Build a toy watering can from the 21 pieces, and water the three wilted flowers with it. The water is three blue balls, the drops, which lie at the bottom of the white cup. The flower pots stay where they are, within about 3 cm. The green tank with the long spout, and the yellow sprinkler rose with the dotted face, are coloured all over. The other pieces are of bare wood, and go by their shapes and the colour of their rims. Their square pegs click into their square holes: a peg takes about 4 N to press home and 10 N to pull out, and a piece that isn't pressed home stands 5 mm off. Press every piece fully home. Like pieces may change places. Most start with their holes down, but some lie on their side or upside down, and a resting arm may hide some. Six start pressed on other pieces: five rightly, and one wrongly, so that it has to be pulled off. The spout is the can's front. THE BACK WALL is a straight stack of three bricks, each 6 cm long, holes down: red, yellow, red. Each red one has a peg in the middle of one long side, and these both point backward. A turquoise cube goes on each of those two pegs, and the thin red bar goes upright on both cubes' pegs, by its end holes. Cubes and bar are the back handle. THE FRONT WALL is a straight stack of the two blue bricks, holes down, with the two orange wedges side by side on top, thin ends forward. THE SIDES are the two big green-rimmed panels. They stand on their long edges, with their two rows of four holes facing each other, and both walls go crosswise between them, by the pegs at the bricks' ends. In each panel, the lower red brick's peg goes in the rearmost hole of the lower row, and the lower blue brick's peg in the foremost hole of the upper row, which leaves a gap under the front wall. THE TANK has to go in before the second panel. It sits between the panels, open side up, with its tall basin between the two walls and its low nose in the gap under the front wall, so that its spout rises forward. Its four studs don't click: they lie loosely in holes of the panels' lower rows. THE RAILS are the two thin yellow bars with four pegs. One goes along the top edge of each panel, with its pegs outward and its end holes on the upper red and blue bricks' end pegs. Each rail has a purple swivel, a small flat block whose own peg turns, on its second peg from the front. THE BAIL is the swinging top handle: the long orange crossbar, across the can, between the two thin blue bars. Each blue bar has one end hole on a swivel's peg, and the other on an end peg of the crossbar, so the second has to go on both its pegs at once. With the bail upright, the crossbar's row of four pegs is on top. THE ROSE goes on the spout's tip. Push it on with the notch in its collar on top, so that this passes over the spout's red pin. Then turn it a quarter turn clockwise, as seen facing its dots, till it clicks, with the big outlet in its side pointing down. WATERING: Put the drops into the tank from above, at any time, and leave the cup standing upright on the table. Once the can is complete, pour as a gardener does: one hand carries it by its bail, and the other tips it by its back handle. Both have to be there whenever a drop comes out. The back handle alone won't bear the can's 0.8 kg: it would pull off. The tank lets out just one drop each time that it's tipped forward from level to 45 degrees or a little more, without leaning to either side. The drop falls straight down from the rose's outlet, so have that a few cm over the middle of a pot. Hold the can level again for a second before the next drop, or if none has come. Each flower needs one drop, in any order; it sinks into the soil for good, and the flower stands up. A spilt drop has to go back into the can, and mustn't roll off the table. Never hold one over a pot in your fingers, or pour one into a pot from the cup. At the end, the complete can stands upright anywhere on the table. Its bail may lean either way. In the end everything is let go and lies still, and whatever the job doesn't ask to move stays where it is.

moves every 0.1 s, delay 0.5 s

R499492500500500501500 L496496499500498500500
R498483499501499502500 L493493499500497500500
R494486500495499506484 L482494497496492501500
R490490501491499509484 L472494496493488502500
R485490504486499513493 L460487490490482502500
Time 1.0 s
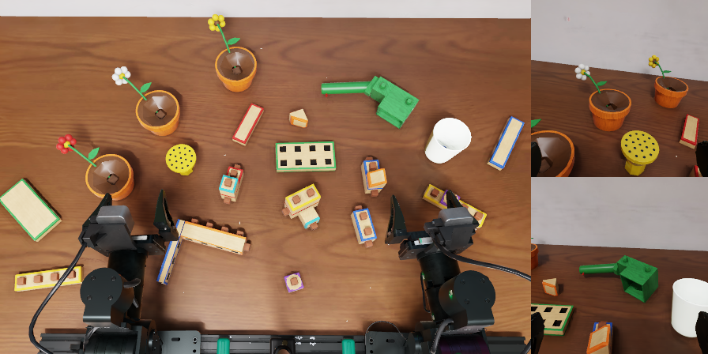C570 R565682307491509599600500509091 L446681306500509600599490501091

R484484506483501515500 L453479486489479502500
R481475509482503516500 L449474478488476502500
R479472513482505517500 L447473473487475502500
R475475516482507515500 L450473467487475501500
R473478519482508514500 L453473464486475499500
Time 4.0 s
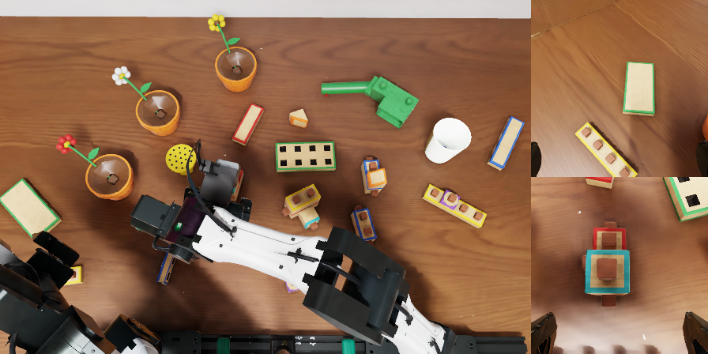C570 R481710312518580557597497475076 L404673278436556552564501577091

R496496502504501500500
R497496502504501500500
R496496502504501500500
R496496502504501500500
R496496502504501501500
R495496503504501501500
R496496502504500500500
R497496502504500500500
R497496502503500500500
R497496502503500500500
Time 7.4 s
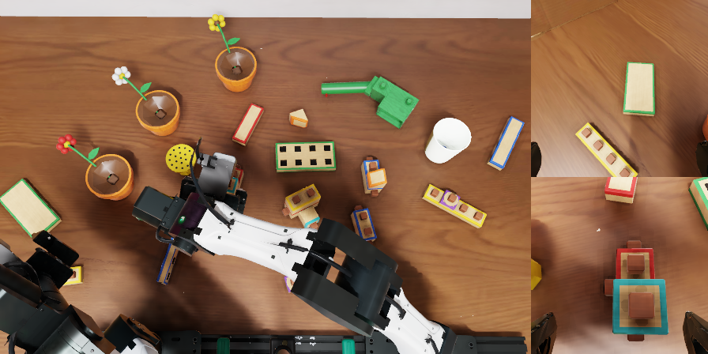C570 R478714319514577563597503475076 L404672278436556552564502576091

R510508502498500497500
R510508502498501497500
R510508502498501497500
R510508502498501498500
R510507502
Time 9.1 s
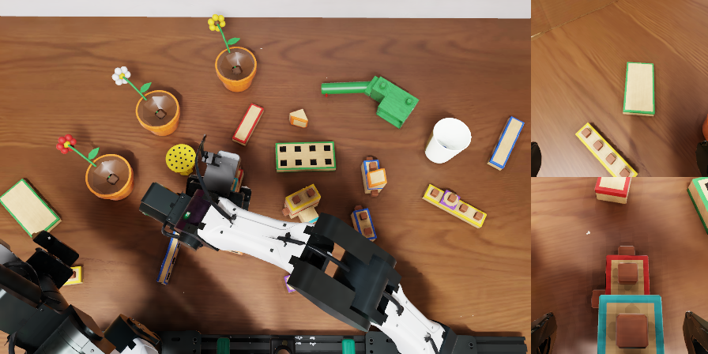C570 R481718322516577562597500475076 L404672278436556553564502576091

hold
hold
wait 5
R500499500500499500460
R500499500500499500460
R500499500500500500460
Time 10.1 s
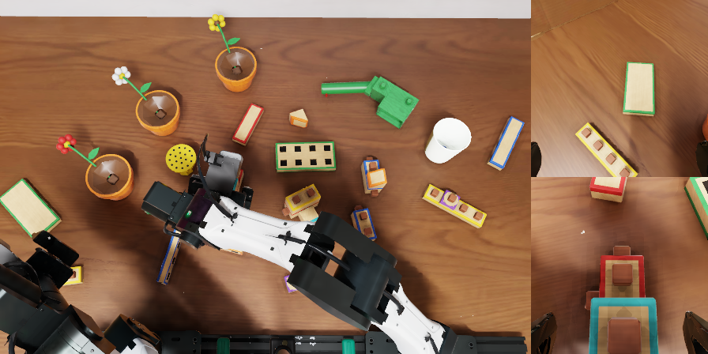C570 R481718321516577561597500475076 L404672278436556553564502576091

R499498501501500500464
R499497501501500500469
R499497501501500500469
R499497501501500500469
R499497501
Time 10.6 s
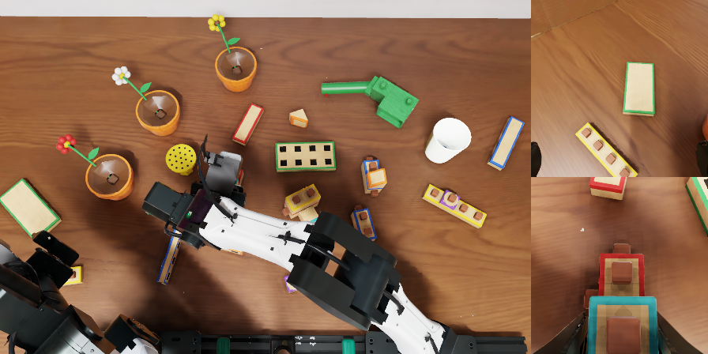C570 R481719321516578561597499475032 L404672278436556553564502576091

R499497501
R499497501
R499498501
R499497501
R500497501
R499498501
R499498501
R499498501
R500498501
R500498501
R500498501
R500498501
R500497501
R500498501
R500498501
R500498501
R500498501
R500498501
R500498501
R499498501
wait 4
R495489502501500503490
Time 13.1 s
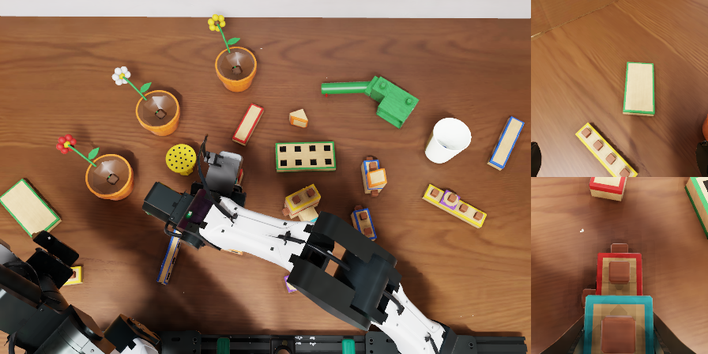C570 R481719321516577562597499475031 L404672278436556553564502576091

R491479504502500505490
R492474505500498504490
R494472504499497503490
R499474502494491500490 L501501503501501498500
R503474501489486499490 L502502506502501496500
R506477500484476498490 L507505515504502489475
R506482498480469498490 L511506522506503484475
R505487493479460498490 L519510533507503474488
R504493489478453499490 L526513541508502467500
R501496485480448502490 L534516546507500461500
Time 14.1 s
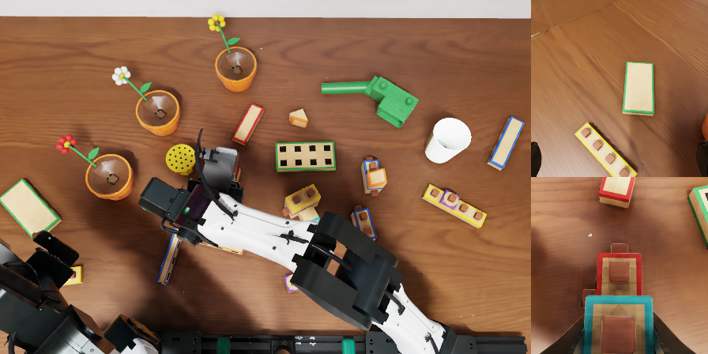C570 R481716322516579560598496480031 L404673278437557553565501576091

R499495483482445505490 L540518547505497458500
R497495481486443508490 L547519545501494456500
R495495480490442511490 L551520543497492455500
R494495479495442515490 L556522538491489456500
R494493478498442518490 L560522534487487457500
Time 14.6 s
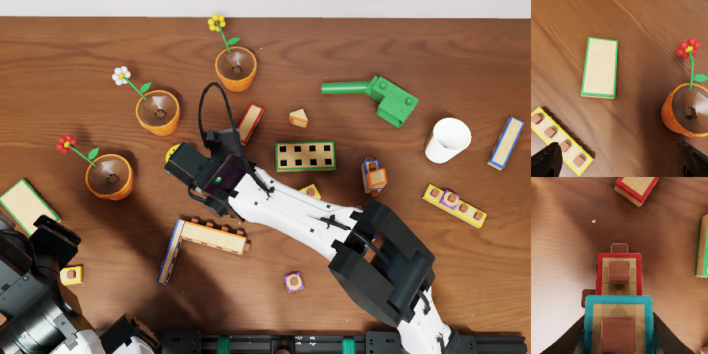C570 R486712323500590543598490520031 L410677289459570558567481572066

R494490477502444520490 L565525527481485460500
R494486478506446523490 L566524523478484462500
R494486478508452523490 L568526516473483466500
R494487478509458522490 L568527510470482470500
R494492480507468518490 L564527504470483476500
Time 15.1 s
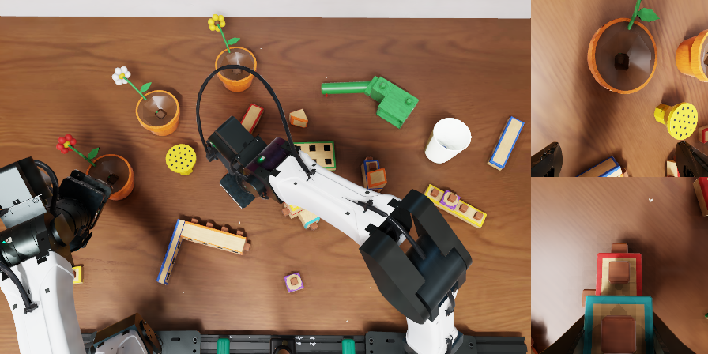C570 R488715321471594519562504578031 L431688309506588548543455578066

R494496481505476515490 L559526500470483481500
R494498485502484512490 L548523497476485486500
R495501487499489509490 L539520496481488490500
R496503489498493507490 L526514497487491494500
R497506489496495506490 L518511498492493496500
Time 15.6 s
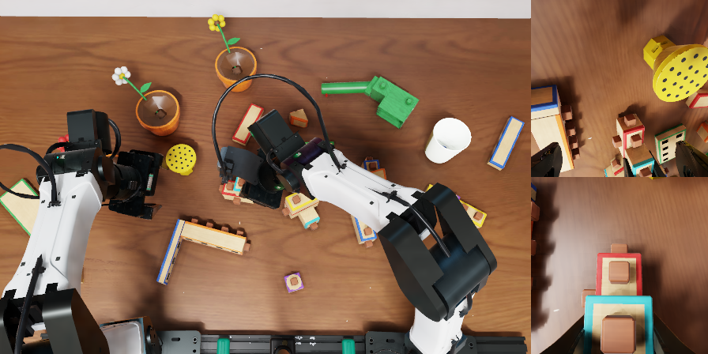C570 R488717319447584506514502599031 L457701317538590518516474595066

R499509488495496505490 L511506500496495498500
R499510488494497504490 L508504499497497498500
R499509489494497504490 L505504497497498499500
R499508489494497504490 L504504497
R500509488494497503490 L504503498
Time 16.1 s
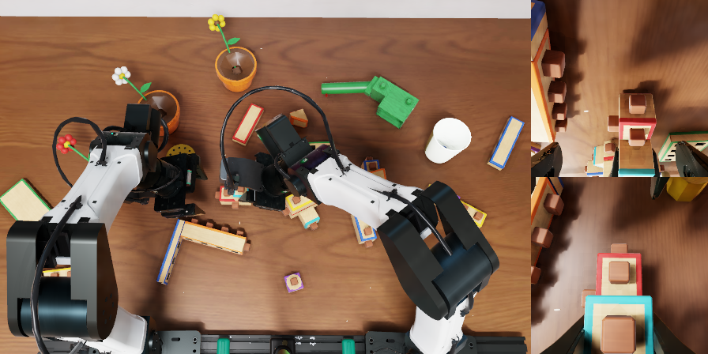C570 R486717318441580504503497600031 L470709316547588501504496600066

R501509488494498503490 L504503498
R501509488493498502490 L504502497
R501508487493498502490 L504502497
R501508488493498502490 L504503497
R501508488493498502490 L504503497
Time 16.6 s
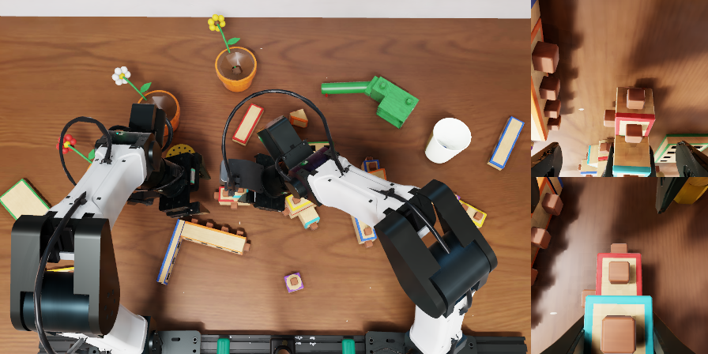C570 R486718318439579505502496600031 L471710317548588501501498600066

R501508488493498502490 L504503497
R501508488493498502490 L504502497
R501508488493498502490 L504502497
R501508488494498501490 L503502497
R501507489495498501490 L502503497
R501506492496499500490 L503503497
R501507493497499499490 L502503497
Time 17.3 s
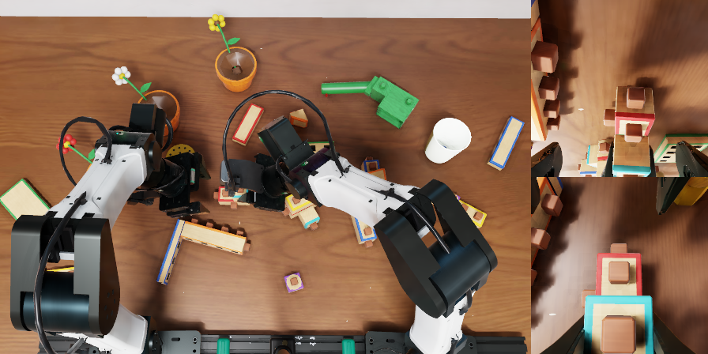C570 R485719318438579504502496600031 L471710317548588501501498600066

R501506493497499499490 L502503496
R501506493497499499490 L501503497
R502506493497499499490 L501503497
R502506493497499499490 L501503497
R501506493497499499490 L501502497
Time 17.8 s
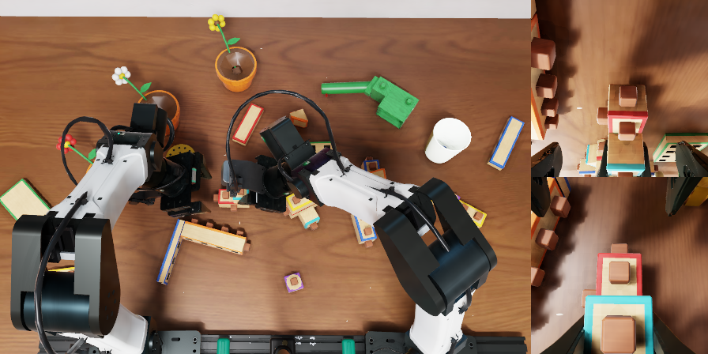C570 R485719317437577502501498600031 L472710317548588501501498600066

R501506493497499499490 L501502497
R501506493497499499490 L501502497
R502506494497499499490 L501502497
R502506494497499499490 L501502497
R501506494 L501502497
R501506495 L501502497
R502506495 L501502497
R502506495 L501502497
R502506495 L500502497
R502506495 L500502497
R502506495 L500502497
R501505495 L500504498
R501505496 L501505499
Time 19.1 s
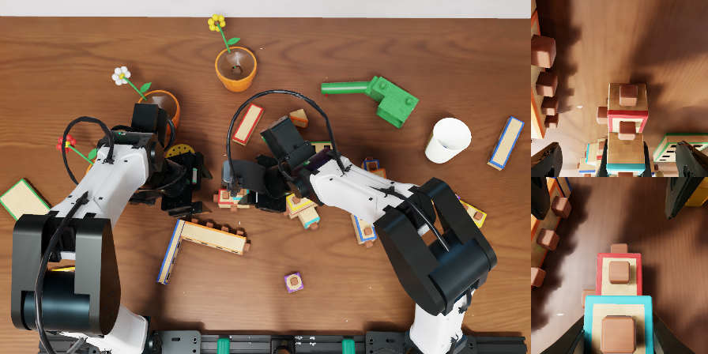C570 R485719317436577501501499600031 L472710317549587501500498600066

R501505496 L503510501500502500500
R501505496 L505513503500503500500
R501505496 L507517502500503500500
R501505496 L508518501
R501505496 L509518498
R501505496 L509519495
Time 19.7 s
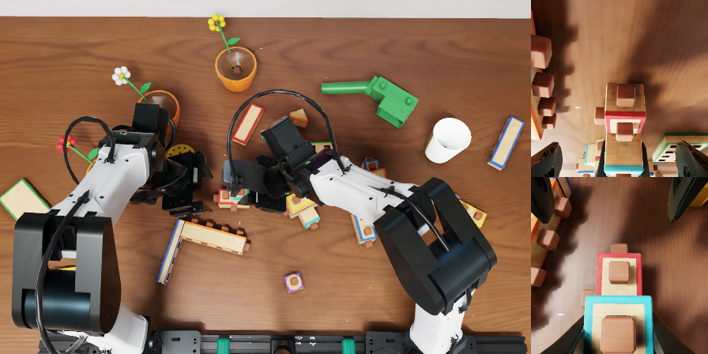C570 R485719317436577501500499600031 L473711317549587502501498600066

R501505496 L507517494
R501505496 L505515494
R501505496 L503512495
R501505496 L502509495
R501505496 L501507495
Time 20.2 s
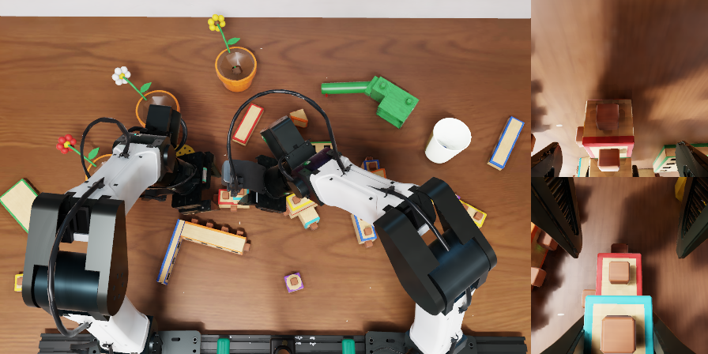C570 R485719317436577501500499600031 L476717320549587502504495600066

R501505496 L500506496
R501505496 L499505496
R501505496 L499504496
R501505496 L498504496
R501505496 L498504496
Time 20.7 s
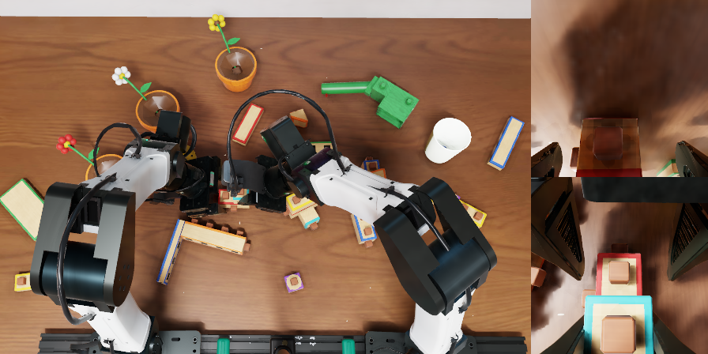C570 R485719317436577501500499600031 L479722319549587501504496600066

R501505496 L498503496
R501505496 L498504496
R501505496 L498504496
R501505496 L498504496
R501505496 L498503496
R501505496 L498503496
R501505496 L498503496
R501505496 L498503497
R501505496 L498503497
R501505496 L498502498
R501505496 L499502498
R501505496 L499502498
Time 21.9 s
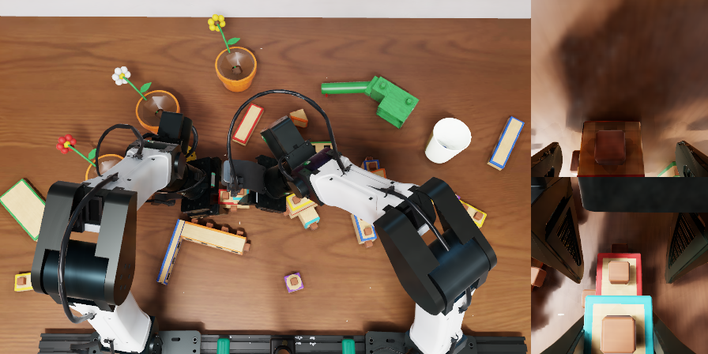C570 R485719317436577501500499600031 L479722319549587501503497600066

R501505496 L498502498
R501505496 L499502498
R501505496 L499502498
R501505496 L498502498
R501505496 L498502498
R501505496 L499502498
R501505496 L499502498
R501505496 L498502498
R501505496 L498502498
R501505496 L499502498500501501460
R501505496 L499502498500501501460
R501505496 L498502498500501501460
R501505496 L498501501501501501469
R501505496 L498501501501501501469
R501505496 L498501501501500501469
R501505496 L498501501
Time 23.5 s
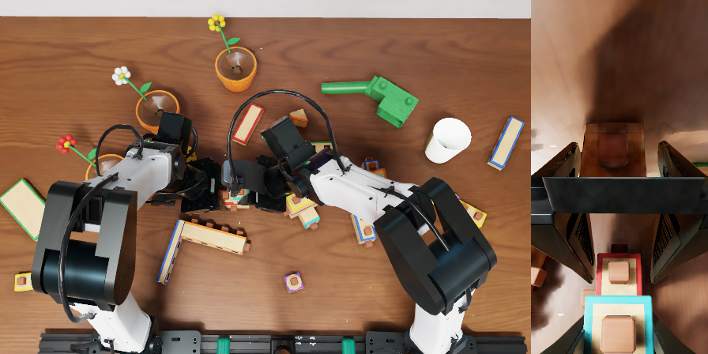C570 R485719317436577501501499600031 L479722319549587500503498600038

R501505496 L498501501
R501505496 L498501501
R501505496 L498501501
R501505496 L498501501
R501505496 L498501501
R501505496 L498501501
R501505496 L498501501
R500502498499500499490 L491512493497500506490
R500500500500500500490 L485522486494500510490
R497491503502499503490 L477531479491500515490
R494482505503499505490 L470540472488500520490
R492476506503498507490 L466544468487500522490
R489469507504498509490 L462548465486500524490
R487463508505497510490 L463545467487500524490
R486457509506497512490 L463544469488500524490
R485453510507497513490 L463544469488500524490
R484449510507496514490 L463544468488500524490
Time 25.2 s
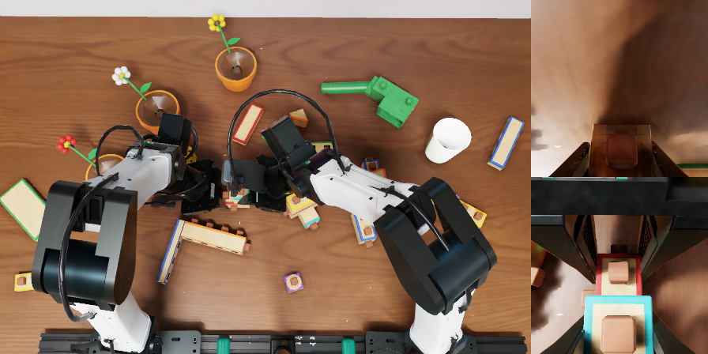C570 R485719317436577501501499600031 L479723318550587500503499600031

R483446511508496515490 L463544468488500524490
R482443511508496516490 L463544468488500524490
R482443511508496516490 L463544468488500524490
R482443511508496516490 L463544468488500524490
R482443511508496516490 L463544468488500524490
R482443511508496516490 L463544468488500524490
R482443511508496516490 L463544468488500524490
R483445511509496515490 L463544468488500524490
R483448510509496513490 L463544468488501524490
R491474504506498505490 L463544468488501524490
R502509496499500497490 L463544468488501524490
R506521496498502494490 L463544468488501524490
R506522497498502493490 L463544468488501524490
R506522498498503493490 L463544468488501524490
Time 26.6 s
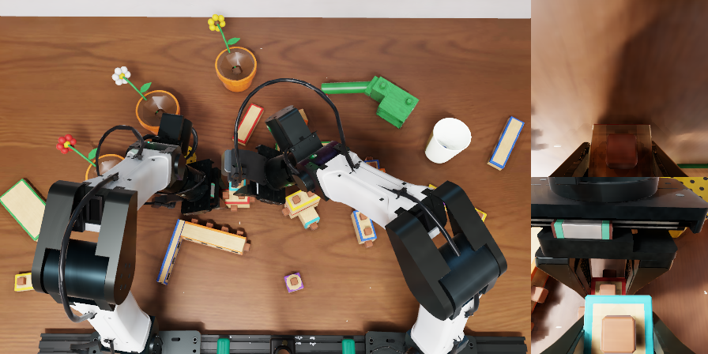C570 R480702322424565504498491600031 L479723318550587500503499600031

R506522498498503493490 L463544468488501524490
R507522498498503493490 L463544468488501524490
R507522498499503493490 L463544468488501524490
R506522498499503493490 L463544468488501524490
R507523498499503492490 L463544468488501524490
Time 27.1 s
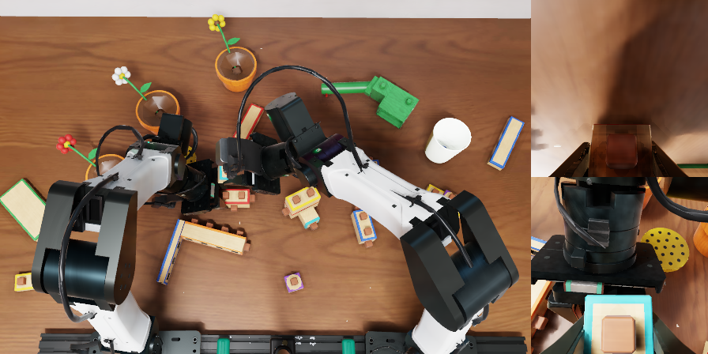C570 R479699321421562503496490599031 L479723318550587500503499600031

R507523498498503492490 L463544468488501524490
R507523499498503492490 L463544468488501524490
R507523499498503492490 L463544468488501524490
R507522499499503493490 L463544468488501524490
R507522499499503493490 L463544468488501524490
R507523498498503493490 L463544468488501524490
R506523498498503493490 L463544468488501524490
R506522498499503492490 L463544468488501524490
R506523498499503492490 L463544468488501524490
R507522499499503492490 L463544468488501524490
R507523499499503492490 L463544468488501524490
R507522499499503492490 L463544468488501524490
R507522499499504492490 L473531477492501518490
R507522499499504493490 L483519486495501511490
R507523499499503492490 L492508495498501505490
R507523499498503492490 L501498500501501500490
R508523499498503492490
R507523499498504492490
R507522499499503492490
R507523499499503492490
R507522499499503492490
R507523499498504492490
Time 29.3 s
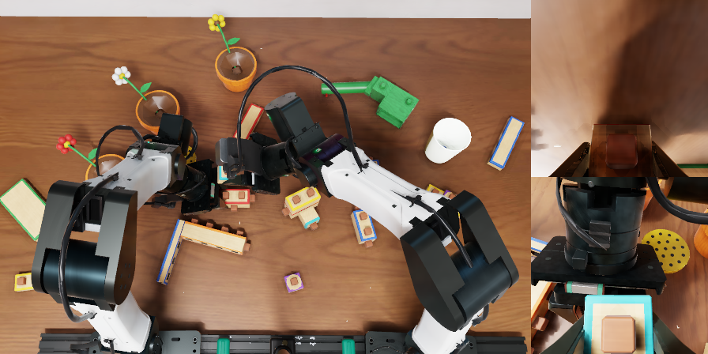C570 R479699321421562503496491599031 L479723318550587500503499600031

R507522499499504493490
R507523499499504492490
R507523499498503492490
R508523499498504492490
R507523499498503492490
R507523499498503492490
R507523499499503492490
R506522499499503492490
R507522499499503492490
R507522499499504492490
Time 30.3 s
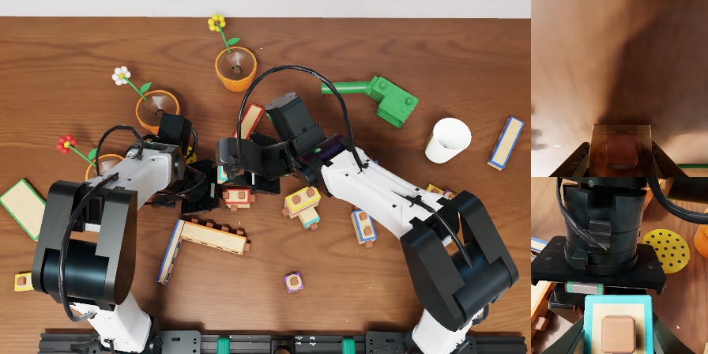C570 R479699321421562503496490599031 L479723318550587500503499600031

R507522499499504493490
R507523499499504492490
R507523499498504492490
R508523499498504492490
R508523499498504492490
R507523499498503492490
R507523498498503492490
R507523498498503492490
R507523499498503492490
R507523499498503492490
R507523499499503492490 L499500500500500500521
R506522499499503493490 L499500500500500500521
R507522499499504492490 L500500500500499500518
R507523499498504492490 L501498502
R507522499499503492490 L501497503
R507522499499503493490 L501497504
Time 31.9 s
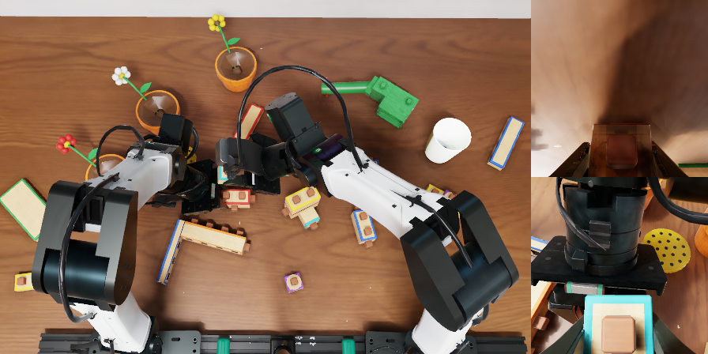C570 R479699321421562502496491599031 L479723318550587500504498600033

R507523497497505491490 L500496504
R507524494496507490490 L499495504
R507525488492514486490 L497492505
R508525481489519482490 L495489505
R512526471486529478490 L493482506
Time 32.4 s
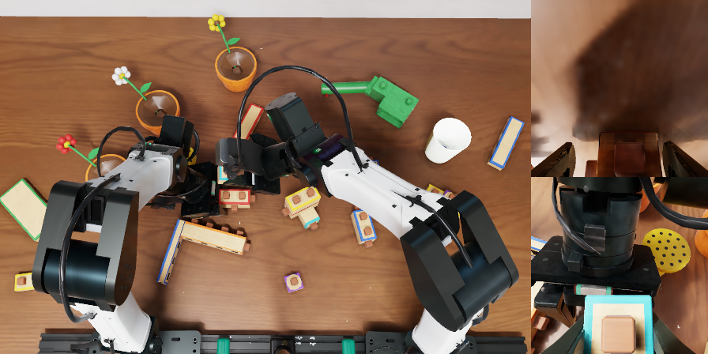C570 R479699321421562502496491599031 L479724317548588499505499600051

R518526469485537475490 L490476508503499498500
R527529469486546475490 L486468513508501499500
R534532472489553475490 L484463516513504500500
R543538476493558478490 L481459512519511503500
R548541480498562481490 L479459506523516505500
R554543486504562486490 L477455505531522509500
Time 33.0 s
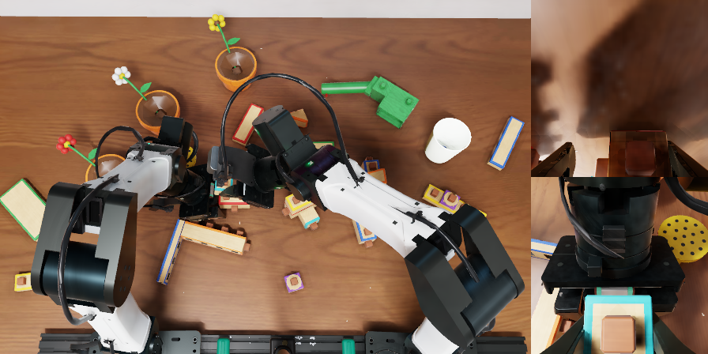C570 R478699313429570505508501600031 L478723315547588496505501600051

R556540491510562491490 L475454503535527512500
R556536497513556495490 L474454498537530517500
R555531501516550498490 L473456496538531520500
R548527505516540499490 L472458492537531524500
R543525507515532498490 L471460490535530528500
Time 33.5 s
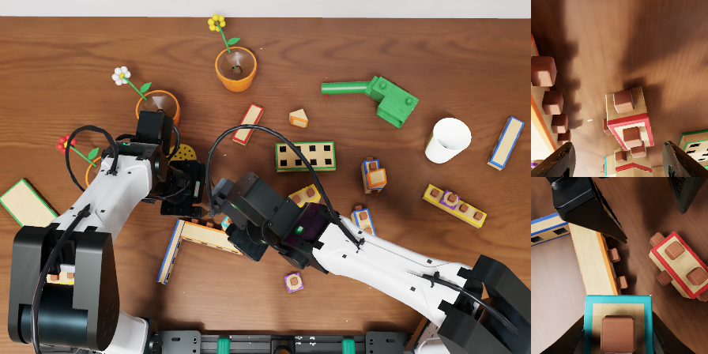C570 R486708295455585527563508577031 L471707315543590510520479596051

R535523508513523496490 L470464487533528532500
R532526507510516493490 L469467484532527534500
R530528505508511490490 L468472481529524537500
R530528504507508489490 L469474480528523539500
R528525503507507489490 L471478480524519539500
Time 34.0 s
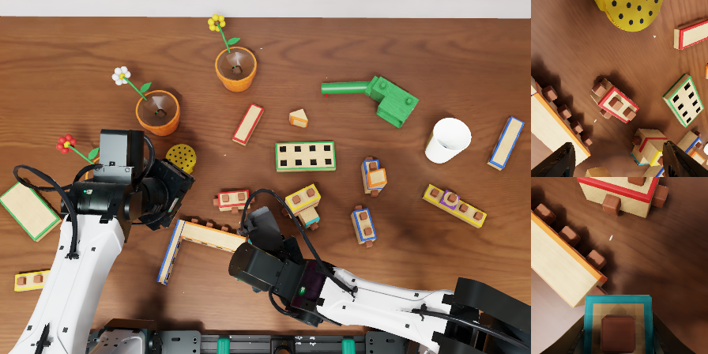C570 R497718291471580552592507539031 L463688311531585543561448559051

R528523502506506488490 L472481481521516539500
R527521502506506488490 L476485485516512534500
R526519502506505489490 L480490488511509529500
R527517502506505489490 L486494492506505520500
R527516502506505488490 L490496495503503513500
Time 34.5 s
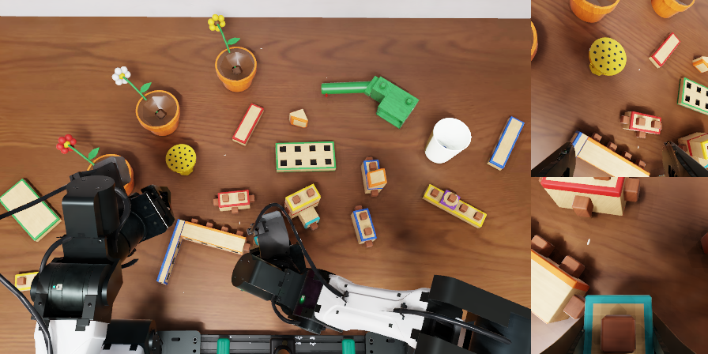C570 R498722292473578557595510531031 L454676302515570569591462518051

R527516502506505488490 L493498497501501507500
R526515502506505489490 L495499498500500504500
R526515502507505489490 L497500499
R526515502507505489490 L497500499
R527515502506505488490 L498499499
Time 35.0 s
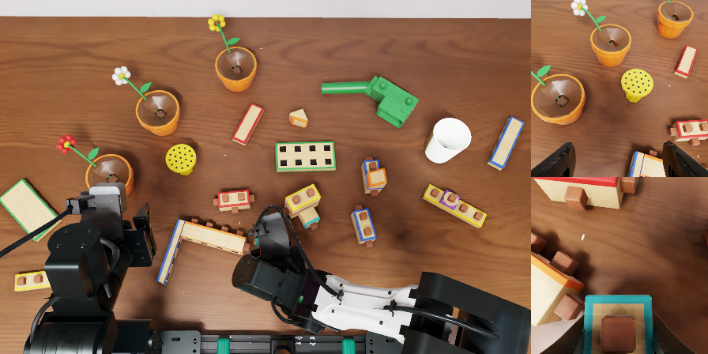C570 R498724292474578557595510530031 L447671296502556582600498499051

R528515502506505488490 L499499499
R527515502506505488490
R527515502506505488490
R527515502506505488490
R527515502506505488490
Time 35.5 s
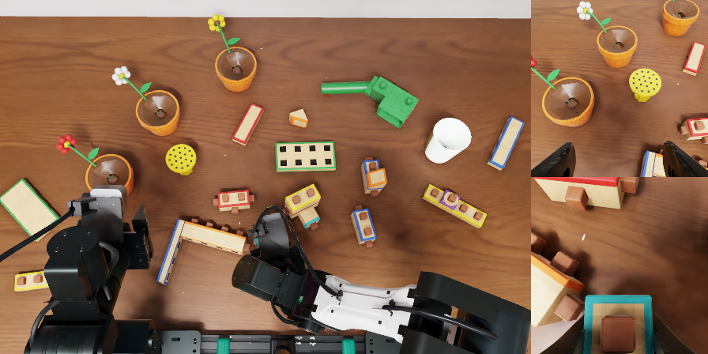C570 R498724292474578557595510530031 L446672296500556583600502499051

R527515502506505488490
R524510503506505490490 L499498500
R518504505506505493490 L499498500
R517504504505504494490 L500498500
R516504504505504494490 L501498500
R515504504505504494490 L501498500
